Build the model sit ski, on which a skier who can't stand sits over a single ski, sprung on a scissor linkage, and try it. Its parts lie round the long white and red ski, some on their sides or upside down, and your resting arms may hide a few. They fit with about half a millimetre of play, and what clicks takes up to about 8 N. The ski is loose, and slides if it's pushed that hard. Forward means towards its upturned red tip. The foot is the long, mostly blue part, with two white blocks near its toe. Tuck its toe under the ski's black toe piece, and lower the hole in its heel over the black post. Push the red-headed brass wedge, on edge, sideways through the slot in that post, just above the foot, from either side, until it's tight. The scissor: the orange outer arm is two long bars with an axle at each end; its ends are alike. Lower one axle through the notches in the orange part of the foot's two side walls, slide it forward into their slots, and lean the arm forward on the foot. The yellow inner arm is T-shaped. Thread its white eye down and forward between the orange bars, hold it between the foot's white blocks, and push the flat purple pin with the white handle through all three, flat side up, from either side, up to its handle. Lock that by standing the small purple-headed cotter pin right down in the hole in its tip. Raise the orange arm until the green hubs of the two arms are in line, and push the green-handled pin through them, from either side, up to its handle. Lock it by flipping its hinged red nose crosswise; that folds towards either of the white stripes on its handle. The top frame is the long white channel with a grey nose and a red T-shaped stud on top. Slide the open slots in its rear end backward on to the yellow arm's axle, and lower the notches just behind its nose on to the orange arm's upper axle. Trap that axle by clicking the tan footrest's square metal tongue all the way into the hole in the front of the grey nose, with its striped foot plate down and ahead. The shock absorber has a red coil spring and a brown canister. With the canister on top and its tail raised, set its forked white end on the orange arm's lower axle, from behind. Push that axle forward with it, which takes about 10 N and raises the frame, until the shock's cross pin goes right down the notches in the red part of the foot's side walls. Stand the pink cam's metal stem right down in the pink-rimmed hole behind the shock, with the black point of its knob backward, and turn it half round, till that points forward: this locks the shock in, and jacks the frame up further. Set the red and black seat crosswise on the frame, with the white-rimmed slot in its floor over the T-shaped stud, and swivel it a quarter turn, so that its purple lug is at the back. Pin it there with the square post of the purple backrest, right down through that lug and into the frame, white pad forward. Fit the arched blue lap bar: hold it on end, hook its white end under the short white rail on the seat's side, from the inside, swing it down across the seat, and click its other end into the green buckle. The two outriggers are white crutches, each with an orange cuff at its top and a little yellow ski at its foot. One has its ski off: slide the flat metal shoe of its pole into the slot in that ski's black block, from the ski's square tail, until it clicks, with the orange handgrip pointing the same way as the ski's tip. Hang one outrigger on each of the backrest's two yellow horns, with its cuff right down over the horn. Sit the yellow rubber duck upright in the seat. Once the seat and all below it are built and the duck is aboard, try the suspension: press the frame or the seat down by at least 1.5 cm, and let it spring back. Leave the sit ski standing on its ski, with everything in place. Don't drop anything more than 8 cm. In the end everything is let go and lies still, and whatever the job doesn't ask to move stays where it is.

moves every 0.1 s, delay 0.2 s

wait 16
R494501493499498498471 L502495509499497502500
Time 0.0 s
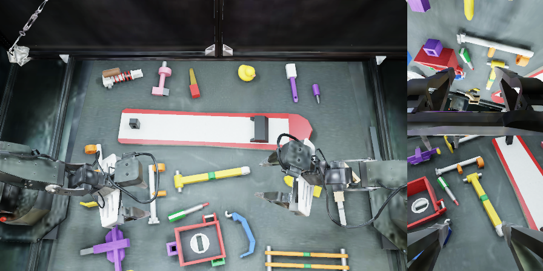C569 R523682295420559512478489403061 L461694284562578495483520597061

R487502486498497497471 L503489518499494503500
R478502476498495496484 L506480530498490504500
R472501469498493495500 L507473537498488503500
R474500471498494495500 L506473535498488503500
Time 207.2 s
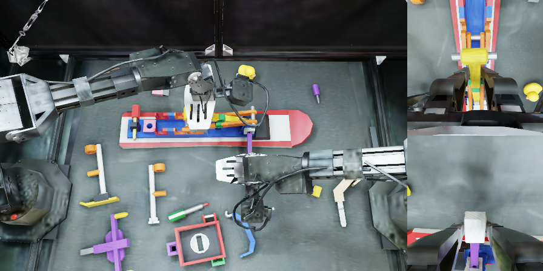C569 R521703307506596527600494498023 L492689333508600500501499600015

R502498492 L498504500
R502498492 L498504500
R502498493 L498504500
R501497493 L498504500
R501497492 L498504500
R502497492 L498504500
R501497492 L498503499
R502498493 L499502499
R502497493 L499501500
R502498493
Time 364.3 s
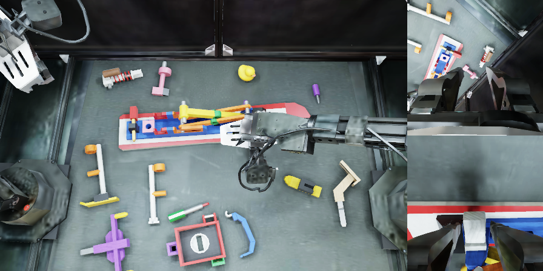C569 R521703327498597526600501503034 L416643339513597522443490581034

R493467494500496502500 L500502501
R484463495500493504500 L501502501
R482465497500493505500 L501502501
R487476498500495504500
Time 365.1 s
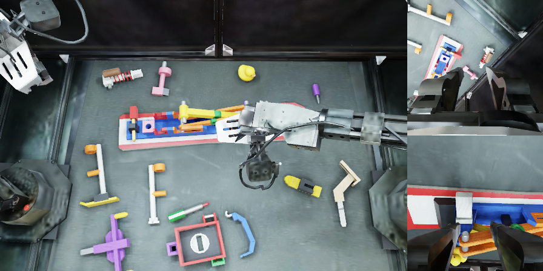C569 R516689325492597524599504514034 L416643338513597521443490581034

R488488504501496504500 L501502501
R489489504501497504500 L501502501
R489489504501497504500 L501502501
R490490504500497503500 L501502501
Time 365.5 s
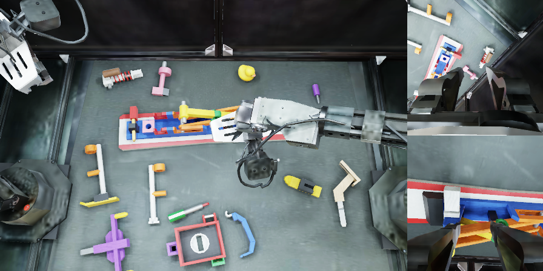C569 R512686325488596524598508519034 L416643338513597521443490581034

R490490504500496503500 L501502501
R492492505500498503500 L501502501
R496495505
R497495505 L501502501
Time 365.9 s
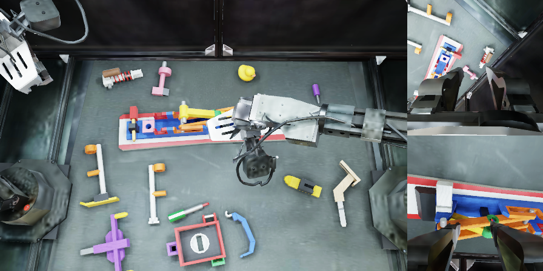C569 R510684325484596523597510523034 L416643338513597521443490581034

R497496505 L501502501
R497496504
R497497503
R497497502
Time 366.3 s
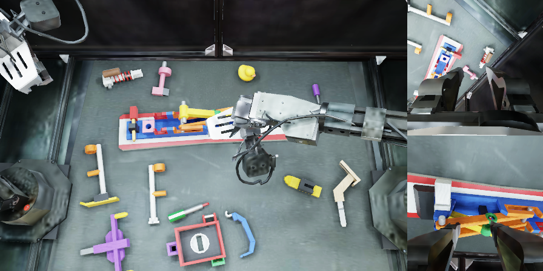C569 R510684326484596523597511523034 L416643338513597521443490581034

R498498502
R498499502
R499498502
R499498503
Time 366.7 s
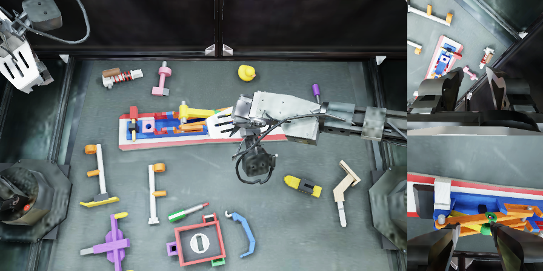C569 R510684326483596523597511523034 L416644339512597521443490581034

R499499502
R498499502
R499498502
R499499502
R499499502
R498498502
R499499502
R499499502
R499499502
R499499502
R487490505502494504500
R476480508502488507500
R475479508502488507500
R476479514502489507500
R475479519502488506500
R476480521502488506500
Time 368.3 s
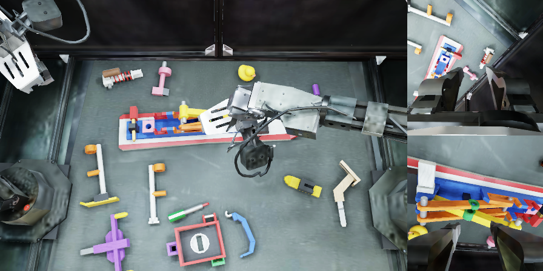C569 R502676328472593523591518538034 L416644339512597521443490581034

R489491529499492501500
R500500535497496497500
R507506541496498494500
R505505529497500496500
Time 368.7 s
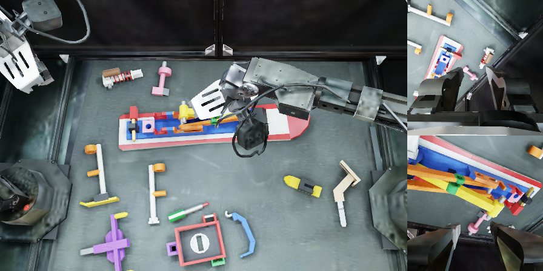C569 R497671337467592519585520549034 L416644339512597521443490581034

R511509524495502495500
R516515522493503492500
R522519527491504490500
R518514523494504493500
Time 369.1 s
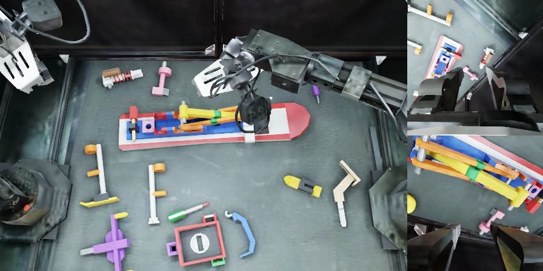C569 R501674346474595514586516548034 L416644339512597521443490581034

R520514520493504493500
R523516518491504492500
R527519519489505491500
R532519522489507491500
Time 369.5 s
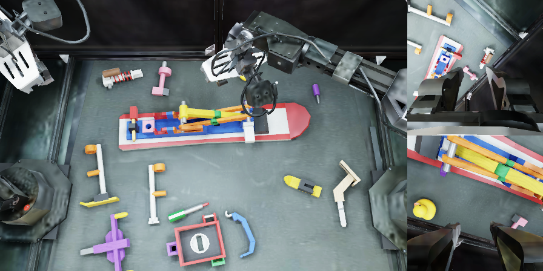C569 R508680354484598506590512543034 L416644339512597521443490581034

R533518521488507490500
R531517518489506491500
R533516516488506491500
R535515516487506492500
